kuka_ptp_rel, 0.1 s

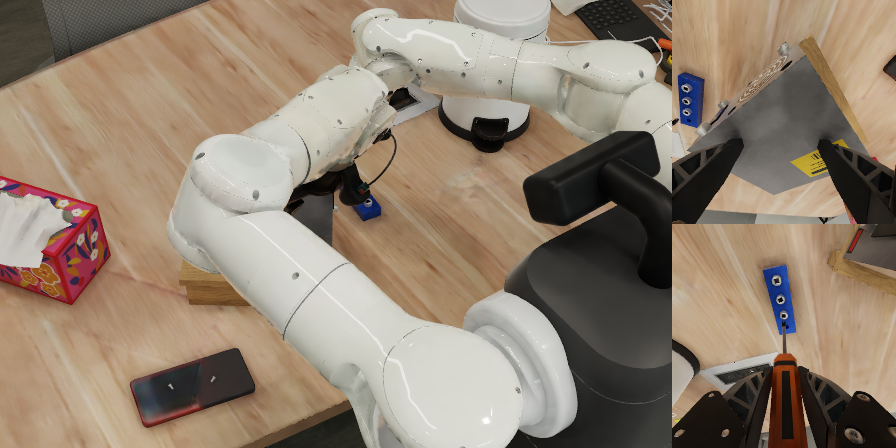R joints -7 -69 3 -57 -40 -32 67, 640 -152 157, 42 -13 -90, 29 96 0, 24. L joints -12 -76 25 -79 9 -3 -68, 532 25 165, 37 12 -92, -30 95 1, 75. Camera -272 488 1072, 58 -38 -72, -55 -84 1

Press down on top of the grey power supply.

R: PTP_REL {A1 0.03, A2 -0.06, A3 0.01, A4 0.01, A5 0.02, A6 0.01, A7 0.06}
R: GRIP(0.0)
L: GRIP(74.5)
